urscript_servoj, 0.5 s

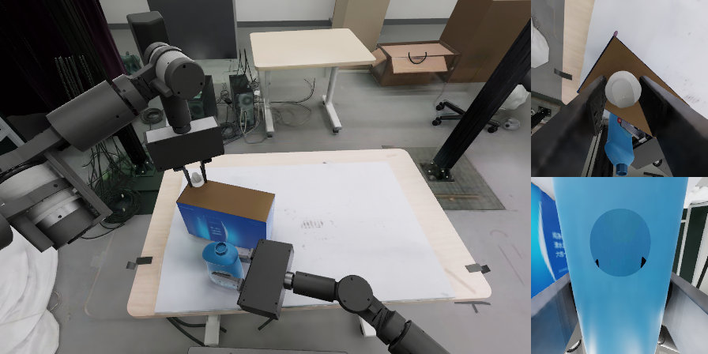R joints 104 -104 46 70 69 -32 -72, 394 115 94, 25 95 -19, -97 25 0, 42. L joints -156 -101 142 -52 -44 104 -73, 576 195 205, -1 0 -100, 42 -91 -1, 30. Torso joints 497. Base. Head 2 48. Camera 149 4 696, 67 2 -75, 3 -100 0
servoj([1.8173, -1.8177, 0.8099, 1.2260, 1.1977, -0.5536, -1.2512]) # right
rq_move(131) # right
servoj([-2.7163, -1.7545, 2.4863, -0.9026, -0.7758, 1.8159, -1.2783]) # left
rq_move(165) # left
set_torso([0.497])
set_base([0.000, 0.000, 0.0000])
set_head([0.0334, 0.8379])

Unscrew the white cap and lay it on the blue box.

rq_move(163) # right
servoj([-2.6941, -1.7615, 2.4975, -0.9492, -0.7715, 1.8231, -1.3117]) # left
rq_move(185) # left
set_head([0.0327, 0.8361])
